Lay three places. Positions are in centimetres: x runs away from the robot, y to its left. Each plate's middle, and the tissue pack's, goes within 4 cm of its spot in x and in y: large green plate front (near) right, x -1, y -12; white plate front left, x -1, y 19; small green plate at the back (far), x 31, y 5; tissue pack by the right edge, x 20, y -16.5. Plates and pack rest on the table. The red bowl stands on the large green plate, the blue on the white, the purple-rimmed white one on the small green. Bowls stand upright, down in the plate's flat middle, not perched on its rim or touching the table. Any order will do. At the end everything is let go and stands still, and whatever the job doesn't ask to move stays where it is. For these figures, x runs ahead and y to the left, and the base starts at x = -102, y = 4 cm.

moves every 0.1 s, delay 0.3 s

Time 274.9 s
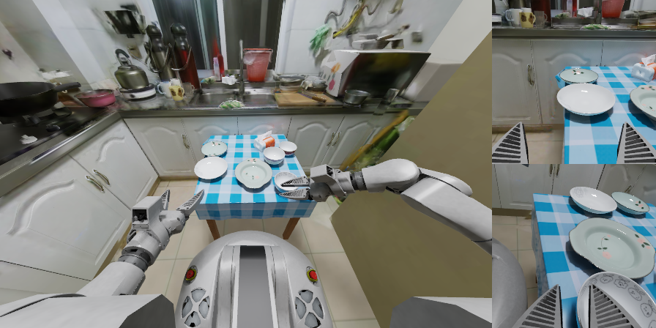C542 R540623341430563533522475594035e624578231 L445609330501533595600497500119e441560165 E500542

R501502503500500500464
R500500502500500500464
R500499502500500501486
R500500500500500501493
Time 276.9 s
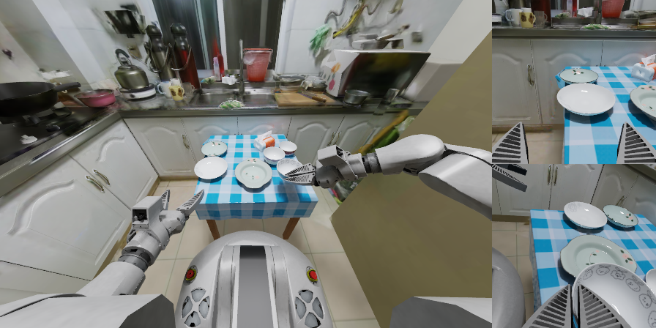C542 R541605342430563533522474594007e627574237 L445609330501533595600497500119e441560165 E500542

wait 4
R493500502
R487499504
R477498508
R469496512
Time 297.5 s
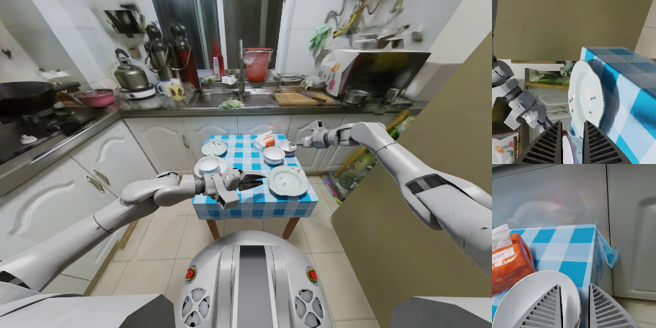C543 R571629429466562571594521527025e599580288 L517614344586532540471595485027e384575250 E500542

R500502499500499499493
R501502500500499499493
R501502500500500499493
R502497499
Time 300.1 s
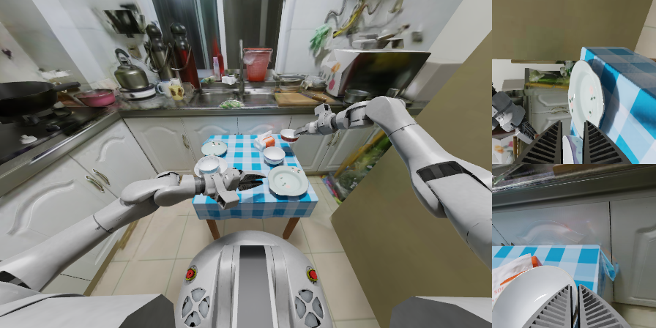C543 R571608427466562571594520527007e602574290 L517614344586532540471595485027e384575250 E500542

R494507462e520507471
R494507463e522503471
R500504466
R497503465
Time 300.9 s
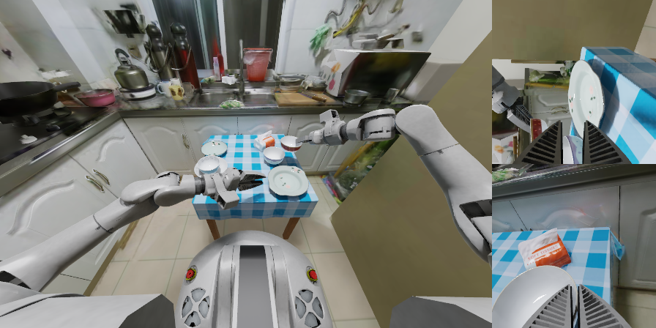C543 R565605399466562571594520527007e614579270 L517614344586532540471595485027e384575250 E500542

R495514463
R493518462
R493519463
R492524465
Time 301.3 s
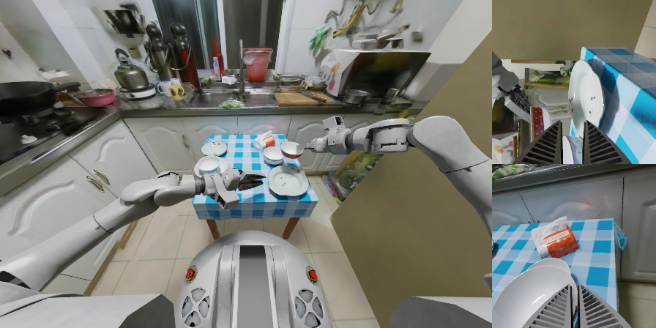C543 R563607384467562571594519527007e618580256 L517614344586532540471595485027e384575250 E500542

R492528467
R494523475
R495524481 L501500509500500502500
R497527485 L502500518500501504500
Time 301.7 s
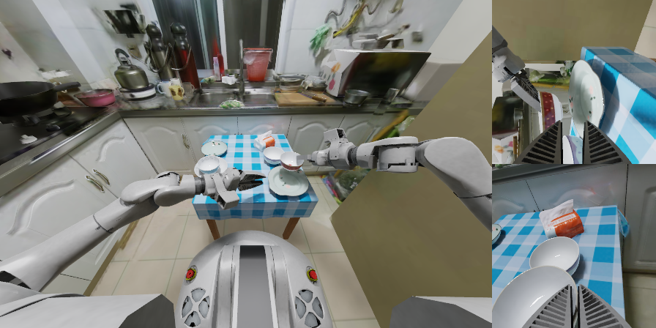C543 R560614371467563570594519527007e617585244 L517614344586532540471595485027e384575251 E500542

R497525488 L502494530501501507500
R497518493 L503491536501502510500
R498514497 L504487535502503510500
R497511498 L504485536503503512500
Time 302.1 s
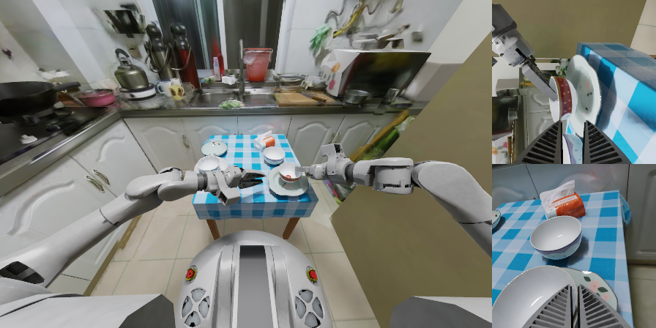C543 R559624366467563570594519527007e615588236 L517616352583541538463591484027e386575259 E500542

R498509499 L504487537502503514500
R499507500 L504485532502503511500
R500504500499500501529 L505484532502503512505
R500502500500500501529 L505489534501504515505
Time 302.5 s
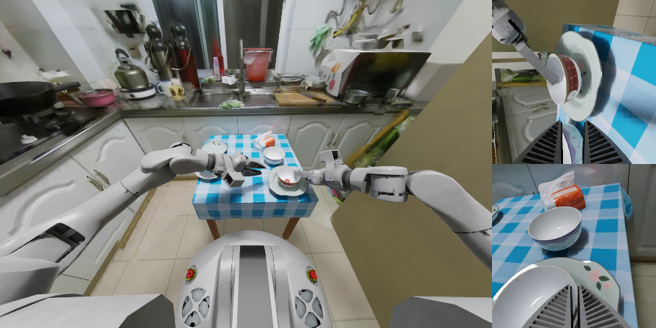C543 R559627365467563570594519527007e614590233 L518616364576554536447584486027e392574274 E500542

R500501500500500500521 L505485527502503510500
R501502500 L506484528502503511500
L505493530501504517500
L506487523502503510500
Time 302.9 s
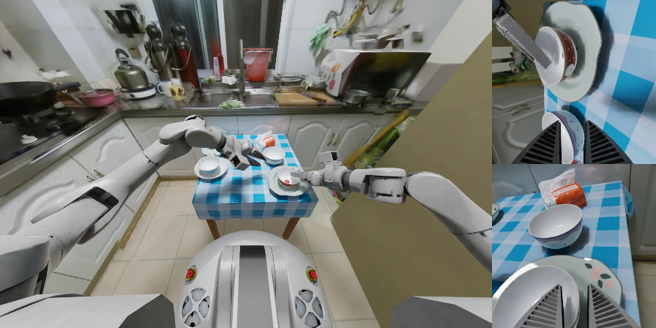C543 R559628365466563570594520527034e613590233 L519614377565569534431571488031e402567293 E500542

R501496500 L506486524502503510500e519460530
R502491501 L503497529501503517500e532448538
R505482502 L501485541503503519505
R506477502 L506487536502504518505
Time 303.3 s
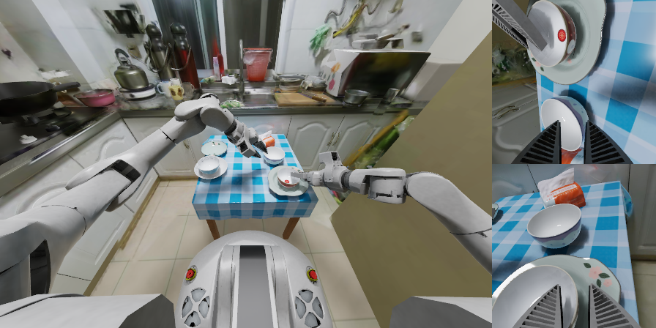C543 R558628365466563570594521527035e614589233 L520615383553579530419558491031e412557305 E500542

R504485501 L507490521502503511500
R503485501 L507493514502503508500e527465511
R503482500 L503503512501503509500e530463509
R504481502 L504494516501502507500
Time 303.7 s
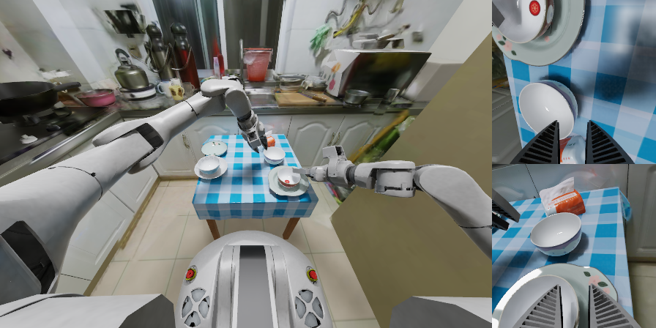C543 R560621366466563570594521527035e615588236 L521613397535588531408538495035e428540316 E500542

R503485501 L505494512501502506500
R504488501 L506498506500502505500
R503491500 L505502504500502504500e521482501
R502492500 L504504503501502503500e516484500
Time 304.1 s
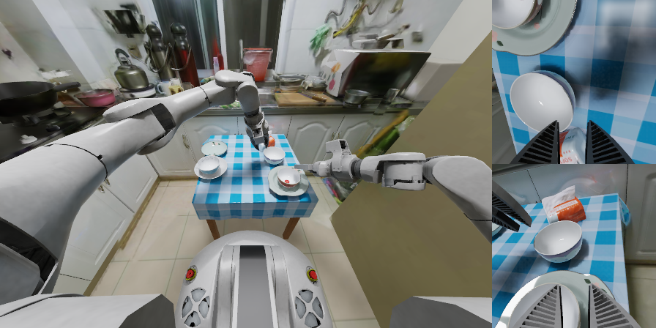C543 R560615366466563570594521527035e617586238 L521615402525592530404527496035e439530319 E500542

R502493501 L504498504501501502500
R502494501e506492500 L503500502
R503494500e506492500 L504503500500501502500
R502494500 L503505500e515492499
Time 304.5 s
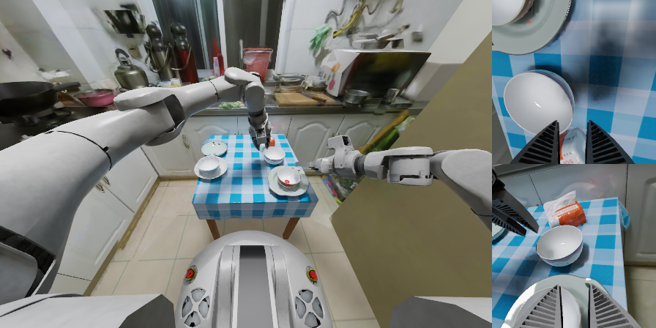C543 R560612366466563570594521527035e618584239 L521616403520593531402522498035e447525319 E500542

R502495500 L503503500500502502500e513491498
R502497501 L503496502
R502498502 L504498499
R502498501 L502500498
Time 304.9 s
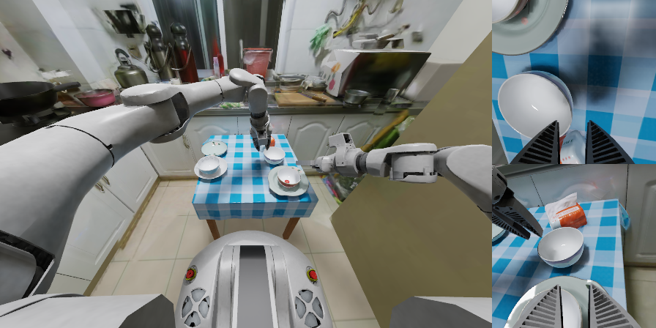C543 R561610365466563570594520528035e619582240 L522619404517594531402519498035e451523319 E500542

R502499501 L502500498
L502500498
hold
hold
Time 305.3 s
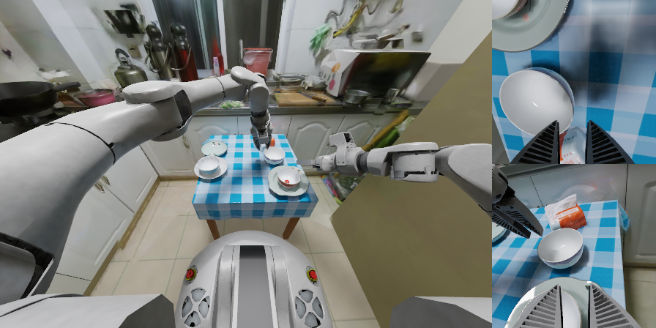C543 R561609366466563570594520527035e620582240 L522618404518594531402519499035e452522319 E500542

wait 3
L501505500
L502510501
L502518501
L503522500
L502521500
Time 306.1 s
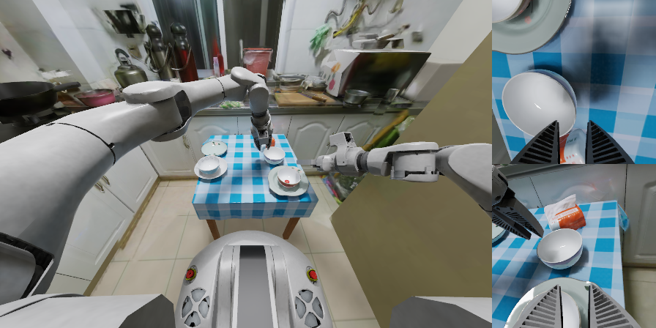C543 R561609366466563570594520527035e620582240 L523620404518593530402520500035e453523319 E500542

L501517501
L500512502
L500509502
L499505502500499500465
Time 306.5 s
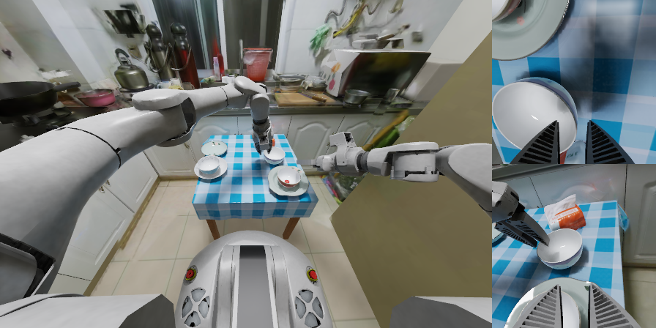C543 R561609366466563570594520527035e620582240 L525628403518594530402519500035e455526319 E500542

L498502502500499500465
L498501502500499500486
hold
hold
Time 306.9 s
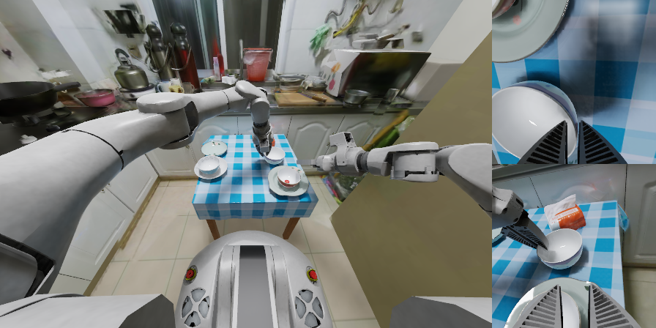C543 R561609366466563570594520527035e620582240 L525629403519594530402520500004e456527319 E500542

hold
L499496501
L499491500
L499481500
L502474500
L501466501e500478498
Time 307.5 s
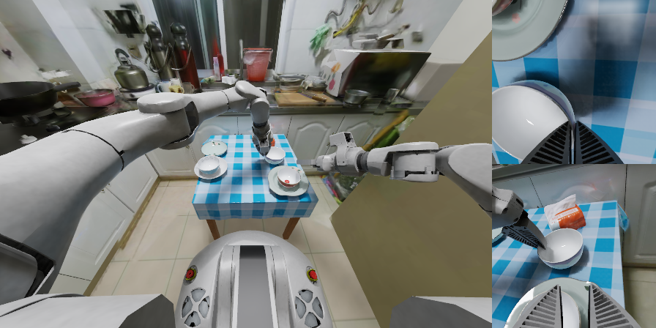C543 R561609366466563570594520527035e620582240 L524628404518594530402519499004e456525319 E500542

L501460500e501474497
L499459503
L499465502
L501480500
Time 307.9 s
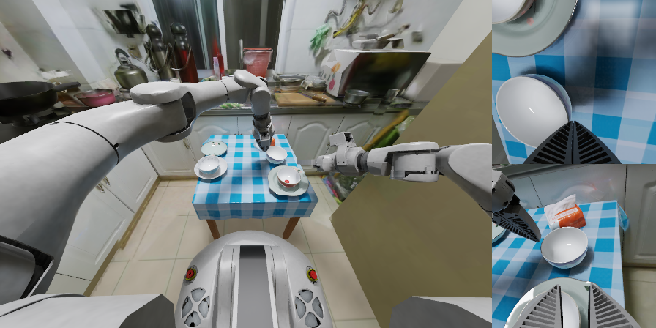C543 R561609366466563570594520527035e620582240 L525617403518594529402520499000e456521318 E500542

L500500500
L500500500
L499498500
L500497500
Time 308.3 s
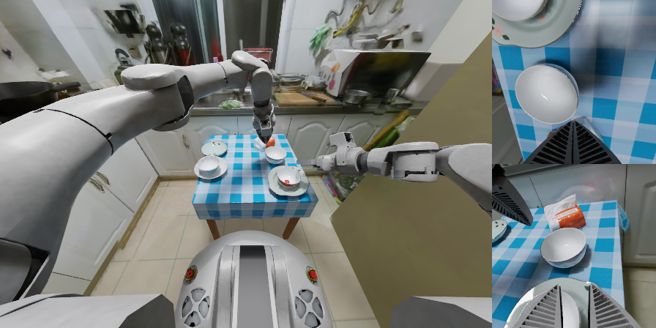C543 R561609366466563570594520527035e620582240 L525609404519594530402520499000e457516317 E500542

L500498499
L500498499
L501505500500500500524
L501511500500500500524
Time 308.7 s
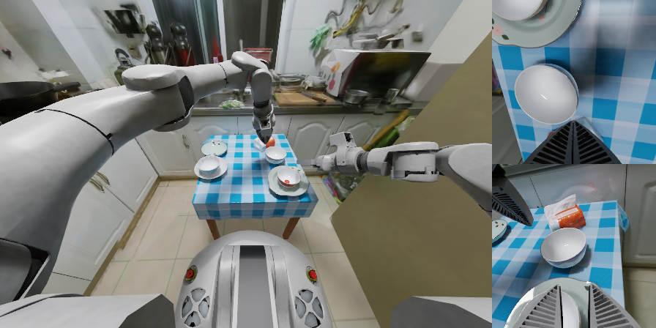C543 R561609366466563570594520527035e620582240 L524609404518594530402519499000e457516317 E500542

L500514501500500501516
L500512501500500501515
L500510500500500500513
L500508499500500500507
L499507500
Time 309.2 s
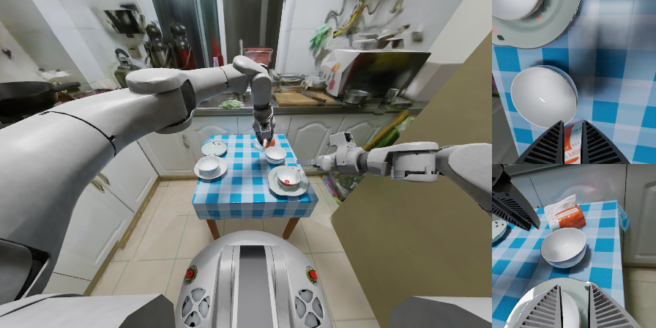C543 R561609366466563570594520527035e620582240 L525613405518594530402519499029e458517318 E500542

L500507501
L500507501e503497499
L499507501e503496499
L502499503
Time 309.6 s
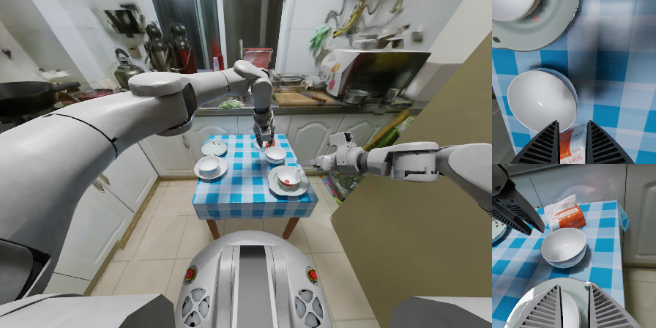C543 R561609366466563570594520527035e620582240 L525616404518594530402519500035e458518318 E500542

L502498501
L501498500
L501499500
hold
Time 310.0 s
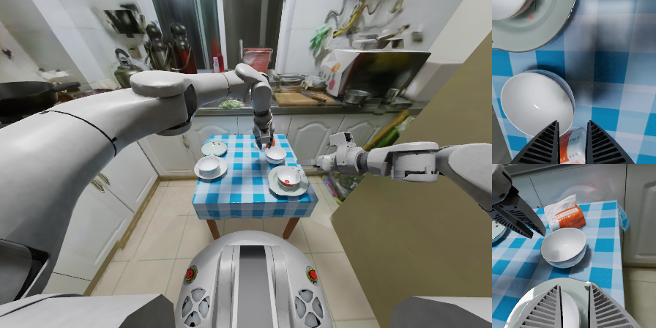C543 R561609366466563570594520527035e620582240 L525618404518594530402519500035e459518317 E500542

hold
L501505501
L502510501
L503518501
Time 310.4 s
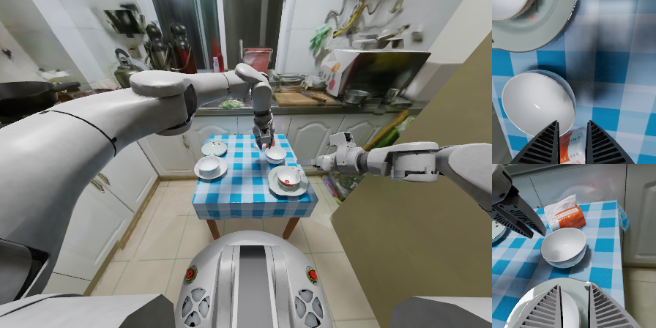C543 R561609366466563570594520527035e620582240 L525618404518594530402519499035e460519317 E500542

L503522501
L503521500
L503518500
L502513500
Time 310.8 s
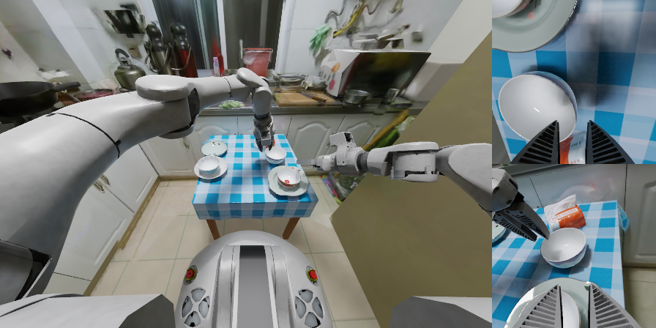C543 R561609366466563570594520527035e620582240 L526623405518594530402519499035e461521317 E500542

L501509500
L499505501501500500465
L499503500501500500465
L498501500500500501486
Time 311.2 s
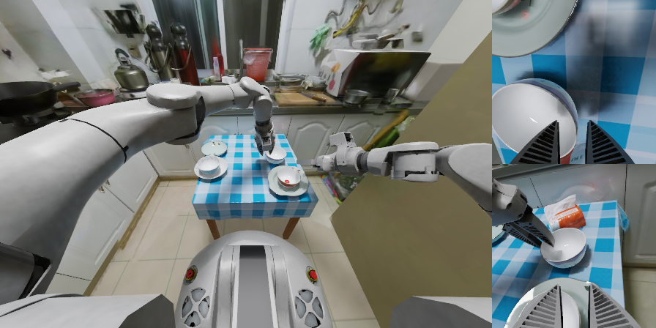C543 R561609366466563570594520527035e620582240 L528628405518594530402519499025e464523317 E500542

L498501501
hold
hold
L499496499
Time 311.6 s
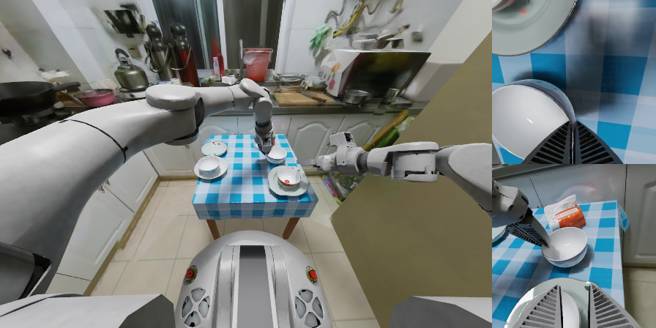C543 R561609366466563570594520527035e620582240 L527629405518594531402519498002e463524317 E500542

L499492499
L500482500
L502474500
L501466501
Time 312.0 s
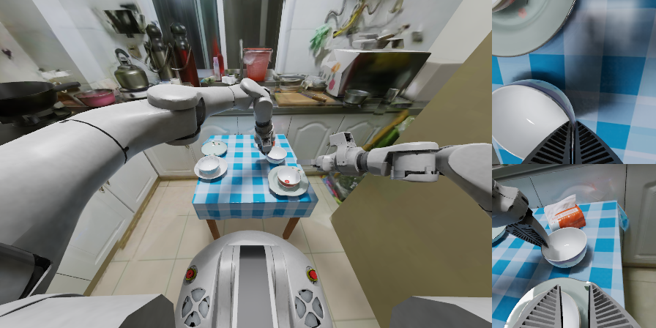C543 R561609366466563570594520527035e620582240 L527627405517594530402518499002e463522317 E500542

L501460501
L501462501
L501466501e500484497
L501480501
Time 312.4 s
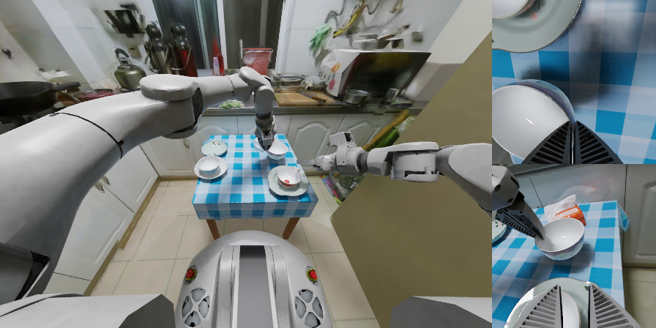C543 R561609366466563570594520527035e620582240 L527616405517594530402518499002e463518317 E500542

L501493500
hold
L501498499
hold
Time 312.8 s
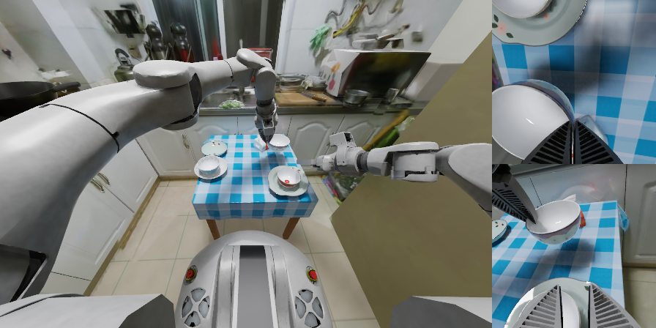C543 R561609366466563570594520527035e620582240 L527608405517594530402518499002e463514316 E500542

L501498500
hold
hold
hold
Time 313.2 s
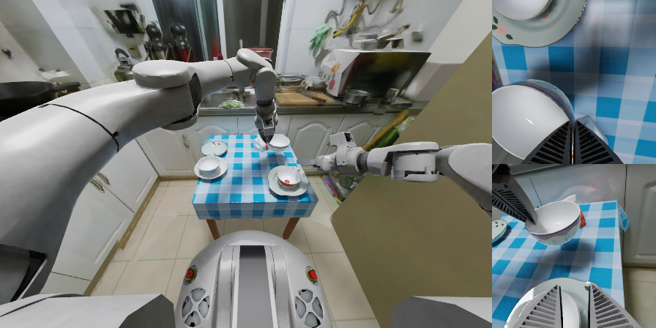C543 R561609366466563570594520527035e620582240 L527608405517594530402518499002e463514316 E500542

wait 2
L494499501
L488499502
L476498504500498500498
L467498506500496500498
L461497507500495500498
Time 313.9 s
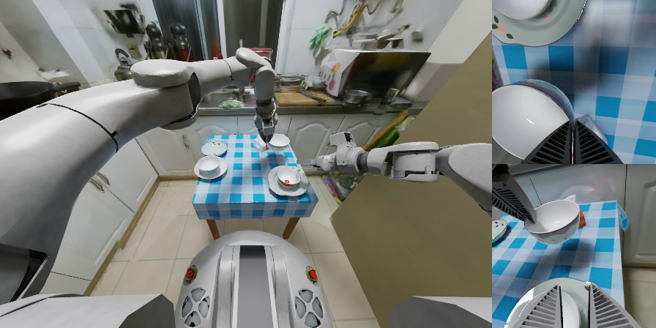C543 R561609366466563570594520527035e620582240 L525608405518594530402519499002e460514316 E500542

L461497507500495500498
L463497507501496499498
L463498506501495499498e473490497
L461498506500494500498e477489495
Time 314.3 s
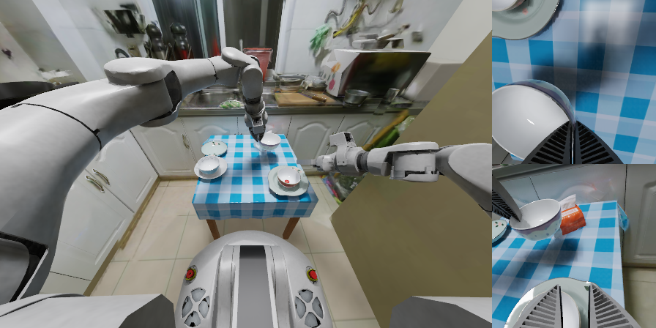C543 R561609366466563570594520527035e620582240 L511607407516594531402518494002e449513317 E500542

L462492509501494500498
L463496506501495500498
L462499505500494500498
L460500506500494500498
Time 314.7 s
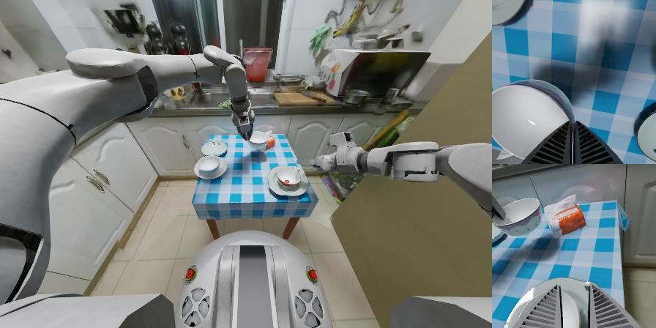C543 R561609366466563570594520527035e620582240 L497606410514594532403519488002e438511317 E500542

L475501504500496500498
L476502503500496500498e491494496
L469502503500495501498e488493495
L463497507501493500498
